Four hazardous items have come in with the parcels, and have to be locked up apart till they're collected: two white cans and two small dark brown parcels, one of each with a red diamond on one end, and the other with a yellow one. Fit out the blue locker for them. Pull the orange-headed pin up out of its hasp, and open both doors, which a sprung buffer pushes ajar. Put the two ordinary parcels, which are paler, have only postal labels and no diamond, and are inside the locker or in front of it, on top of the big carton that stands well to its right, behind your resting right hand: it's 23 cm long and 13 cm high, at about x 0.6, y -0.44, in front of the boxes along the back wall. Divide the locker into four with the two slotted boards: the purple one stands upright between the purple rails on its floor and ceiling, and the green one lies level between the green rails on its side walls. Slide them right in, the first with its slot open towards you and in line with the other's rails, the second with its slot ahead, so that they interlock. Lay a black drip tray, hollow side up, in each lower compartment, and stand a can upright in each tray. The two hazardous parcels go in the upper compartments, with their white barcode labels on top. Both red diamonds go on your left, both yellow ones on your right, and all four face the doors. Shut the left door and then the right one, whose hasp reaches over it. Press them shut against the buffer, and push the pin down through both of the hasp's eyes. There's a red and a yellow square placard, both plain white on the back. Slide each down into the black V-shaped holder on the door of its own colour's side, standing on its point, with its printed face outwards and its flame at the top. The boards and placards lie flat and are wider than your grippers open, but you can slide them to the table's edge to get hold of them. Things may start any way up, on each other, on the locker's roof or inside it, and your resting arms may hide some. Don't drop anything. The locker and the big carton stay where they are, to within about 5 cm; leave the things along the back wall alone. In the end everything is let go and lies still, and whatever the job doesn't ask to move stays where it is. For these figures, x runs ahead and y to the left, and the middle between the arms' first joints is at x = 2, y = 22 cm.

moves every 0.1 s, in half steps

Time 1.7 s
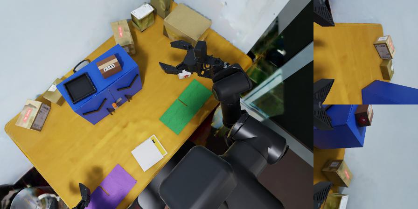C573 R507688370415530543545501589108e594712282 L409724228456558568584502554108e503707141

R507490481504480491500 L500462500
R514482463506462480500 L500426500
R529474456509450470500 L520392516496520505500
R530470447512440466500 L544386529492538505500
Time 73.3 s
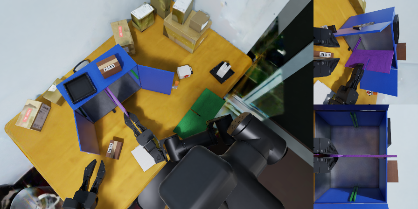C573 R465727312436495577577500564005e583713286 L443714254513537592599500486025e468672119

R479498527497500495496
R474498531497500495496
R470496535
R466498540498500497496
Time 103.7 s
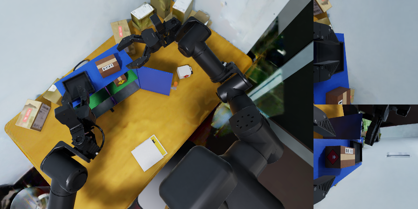C573 R463680355414526456454500589088e581687326 L421673319455539581587500549036e431678188

R484498501 L423512499491494494486e496490505
L457516496493496497491e499500503
L483502499
hold
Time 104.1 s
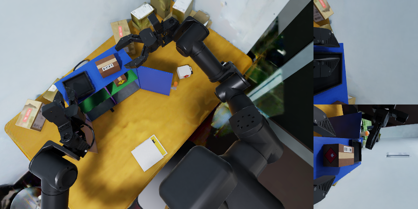C573 R462679355414526455454500589088e579687326 L413674318454542578586500551025e431677188

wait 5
R486504490 L498506504
R474506481500498500500 L496514505500502500500
R466508477 L491526513
R465508482 L487536517
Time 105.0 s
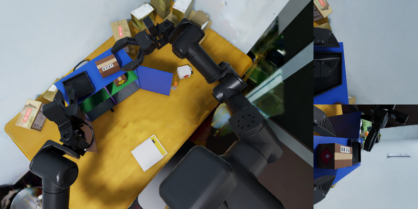C573 R457681352415526455453500588088e576688326 L412677320454541579586500550025e431678189

R465510482 L491542515
R468510483 L496544509
R481504489500500500460 L499528503499500498476
R493500497500500500460 L501512502499500498476
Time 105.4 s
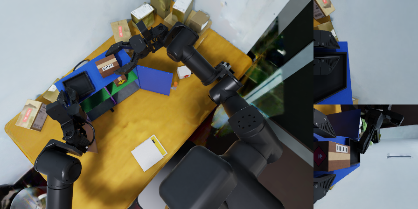C573 R452682349415526454453500588072e573688325 L411683322454542578586500550011e432680189

R500500500500500500460 L501502502500500500483
R500500500500500500465
R500500500500500500471
R500500500500500500471
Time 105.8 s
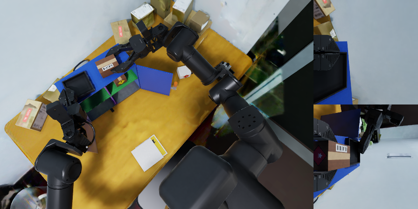C573 R452682349415526455453500588058e573688325 L411683322454542578586500550004e432679189

R500500500500500500471
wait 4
R500482500 L502474496
R500462500 L504446495
R500452500 L515438476506498501497
R501452502 L527446457509496504497
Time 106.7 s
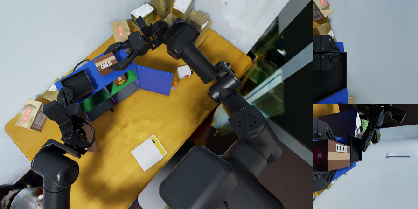C573 R452676349415526454453500588058e572686326 L414676319453541578586500551004e432678188

R501472502 L551478427508494505497
R501486502 L566488410509490506497e521538437
R503496501 L578512407505490504497e530548436
R503496501 L579530412504490502497
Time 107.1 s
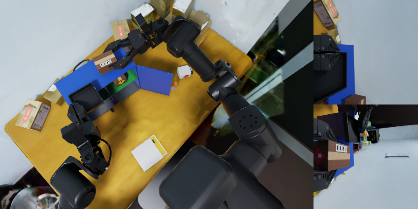C573 R452674349415526455453500588058e571686327 L426676302446536576582501558004e436685177

L567560431500490500497
L564586448498490497497
L550614471493490493497
L540628489490492492497
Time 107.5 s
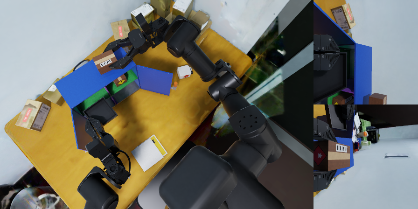C573 R452674349415526455453500588058e571685327 L437693293440538571577501564004e445695168

L524632504493492493497e572564490
L515634509494492494497e575562490
L505638508496492493497
L499634513497496495497
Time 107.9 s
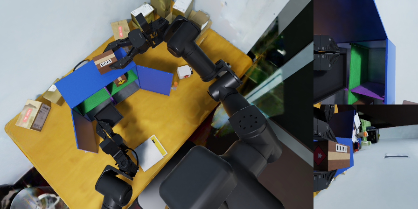C573 R452673349415526455453500588058e571685327 L439718295438541567573500568004e457705167

L495632510
L493628507e547526496
L492606503e544524498
L492588498
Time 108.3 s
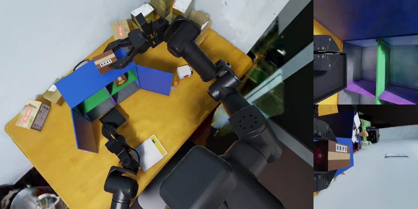C573 R452674349415526455453500588058e571685327 L438741297439542567574500568004e465709166

L490542499
L496516498
L497496502
L497496502
L497496502
L496496500
L496496500
L496496500
L498496501
L498496501
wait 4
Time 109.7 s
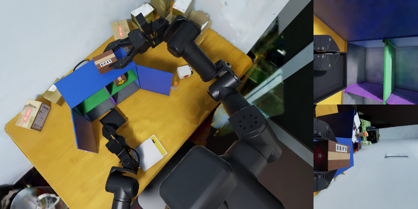C573 R452674349415526455453500588058e571685327 L437745297438542566573500568004e466710167

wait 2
L489500512
L479500523
L464500540
L458500550
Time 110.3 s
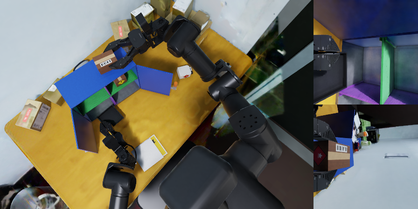C573 R452674349415526455453500588058e571685327 L433745303438542566573500568004e465710172

L449498558
L447500562
L445500563e502504563
L447502562e505502563
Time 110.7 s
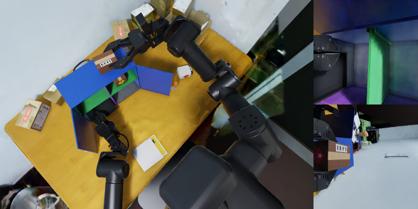C573 R452674349415526455453500588058e571685327 L423744316439542567574500568004e464711184

L448502557
L450502551
L470510531
L488522508
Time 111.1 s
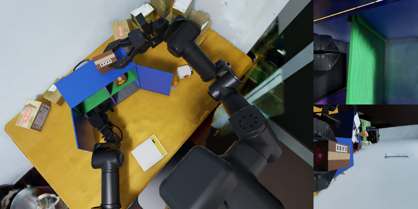C573 R452674349415526455453500588058e571685327 L416745324438542566573500568004e463710193

L501522497
L503512498
L504504500502500499521
L504504500502500499521
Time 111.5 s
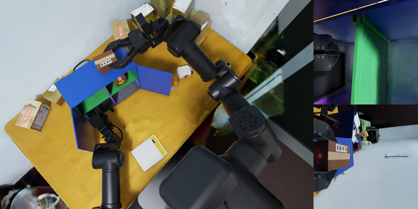C573 R452674349415526455453500588058e571685327 L416746324438541567573499568011e464710194

L503506498500500500518
L502508499498502501508
L502508499
L501506497
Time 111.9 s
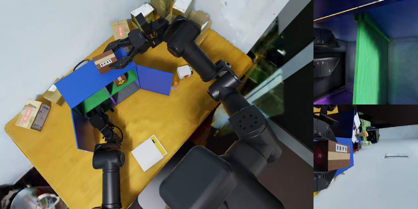C573 R452674349415526455453500588058e572686327 L416746324438541567573499568024e464710193

L498504497
L499504498
L501504497
L501504497
L501504497
L501506497
L501506497
L499504498
L498504497
L498504497
L499504498
L501504497
L501504497
hold
L499504498
R519492474494514494490 L499488498
R539484449490526488490 L499474498
R550484430492526484490 L517472475
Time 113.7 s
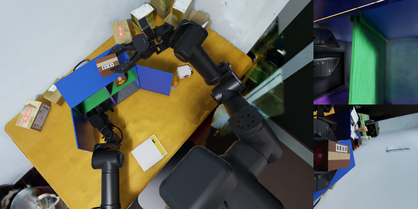C573 R457672343412530464465508593058e575689325 L417743323438542567573500568024e463710191

R550490430490526480490 L535482451
R544496434492522479490 L555498434
R534498442494516480490 L557498430
R524504449496514479490 L563492427506502498500
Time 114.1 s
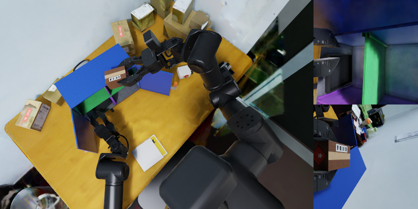C573 R465673331413542474480518596058e574692322 L426740311438540567573500568024e465711178

R520508454499512477490 L566486425513504499500
R522522460501516471490e538428559 L565484409519506500500e538496385
R524530452500516467490e533422559 L561484395523510502500e540482373
R519538448502518463490e539410561 L547486380520510506500
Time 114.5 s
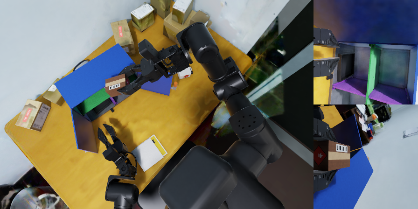C573 R465676323417552480488519598058e577684329 L437735292441528576577491563024e470708156

R514546448503522460490e532404558 L536486375516510511500
R505558452507526462490e513420546 L531480378516510514500
R496566457512526466490e485446529 L529480377514510515500
R477568453519530478490 L521478377512510519500
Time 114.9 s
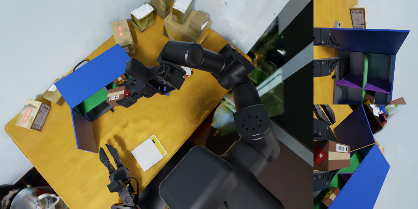C573 R465686316427568499511512599058e577674335 L443729268444511582582493556024e470696136

R458562449524536489490 L514480377510510520500e501432431
R449562442524538504490 L506486401506506517500e504448450
R445560447526540514490 L499494420504502514500
R449562454521540522490e451588422 L498496459503500508500
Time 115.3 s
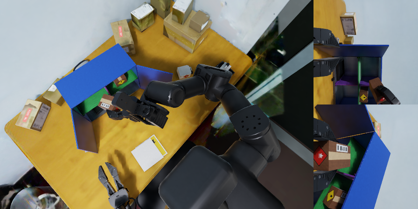C573 R454696310429560536542495591058e564686325 L445725250447500585585499553024e469686127

R450562456520538528490e465588411 L498506485
R459560469520538532490
R462562470517536534490
R469556477515530531490
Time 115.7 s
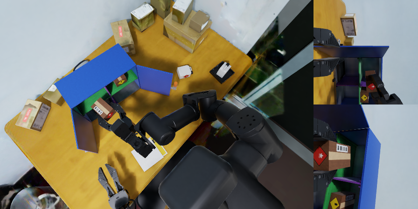C573 R445704307431534564567497574058e560701308 L444725249447500585585500553024e469685126

R473550479513524525490e492552406
R485532488506512513490e497532436
R498522489
hold
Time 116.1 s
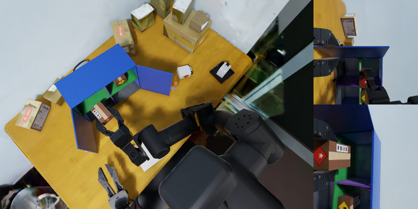C573 R442710305434526570573500569058e559706298 L444725249447500585585500553024e469685126

hold
hold
R489500509
R480502520
R464498544
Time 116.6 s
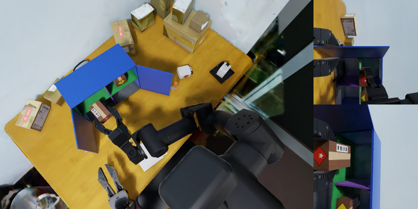C573 R439710308433526570572500569058e558706298 L444725249447500585585500553024e469685126

R452496562e478492502
R446494575e472488504
R445498578
R447496577
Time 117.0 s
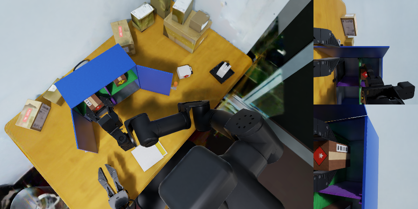C573 R429711322433526570572500569058e553703299 L444725249447500585585500553024e469685126

R449494573
R470508543
R489522516
R497520499
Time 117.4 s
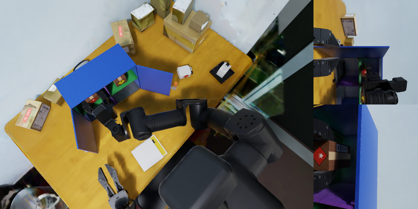C573 R423712329434526570573501568058e549701301 L444725249447500585585500553024e469685126

R500510496e498494508
R501504497501500497531e496492509
R499504498501500497531
R500502500500500500527
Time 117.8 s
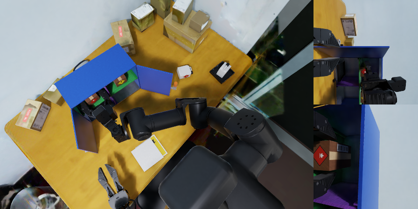C573 R423713329434526571573500568080e549700301 L444725249447500585585500553024e469685126

R499500498500500500512
hold
hold
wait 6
R522496472
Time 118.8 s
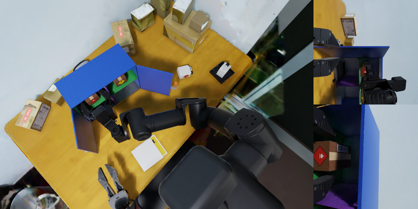C573 R424713328434526571573500568087e549701301 L444725249447500585585500553024e469685126

R544492446
R563498436 L517508523489502479506
R572500442497502499500 L532516543479504459506
R595512463493508497500 L560510561473506446511
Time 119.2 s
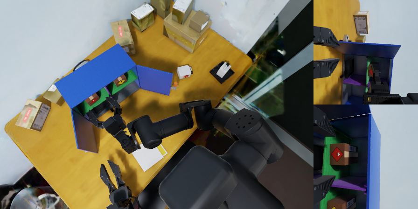C573 R437712318436527572575500566087e558705300 L448730254449521583583489554029e466683127

R610518480493510497500 L568512566469502439509
R629526494492512495500e601532476 L574504567466502443512
R635528497493514493500e610532463 L573502563463502450508e502560548
R643534509491516489500 L569500560463506460510e503584576
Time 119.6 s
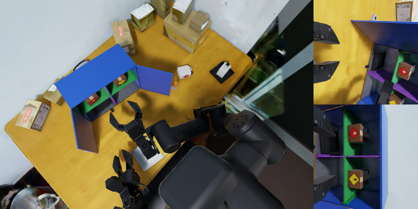C573 R462716316444533576581500559087e576709296 L463737264466563570575473561040e463689134

R642534514491514487500 L564498559461512465507
R637532522494514483500e613502466 L555504553459518476510
R635532526495512482500e615498450 L550508549459520484507
R640538534494514480500 L546514539462520489509
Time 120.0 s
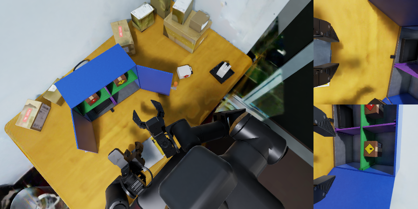C573 R490722321456542579585493552087e597709291 L476740272487587548576478561050e459703159

R637536541495512477500 L541516535465520494506
R633532545497512476500e603464475 L539520525467514500507
R631530549497512476500e600462460 L537518521466508503505
R636534553496512474500 L530522507463506509505e372356653
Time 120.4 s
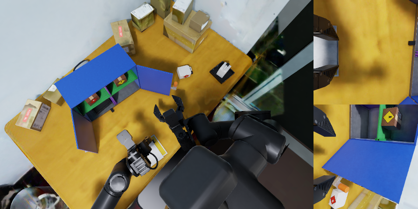C573 R516729330470551581587480545087e617701288 L486744277495596527580488559057e444695184

R634530557496510474500 L525520506464502514500e418360661
R630524559497510476500e586434478 L508512502477502512500e456402606
R629522560498508478500e581434463 L489504502494502509500
R636522561496510479500 L492504498
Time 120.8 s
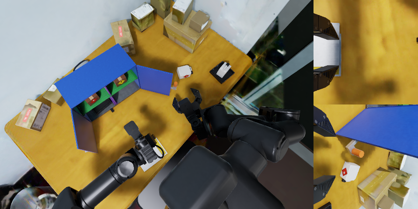C573 R541734341483557580585468541087e634687285 L488745278490598514581500559059e434678202

R634518562495508482500 Le489470512
R633512560495504484500 Le485460517
R636512558494504487500e564398452 L496498500
R640510556494500494500e557396421
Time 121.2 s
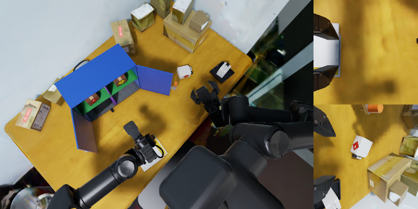C573 R565738353488562577583464542087e647667280 L488746278490598514580500559059e432673204

R643506556494500499500 Le491468515
R643502553494494506500 Le489458519
R635500552494488513500 L494496499
R628502549496482519500
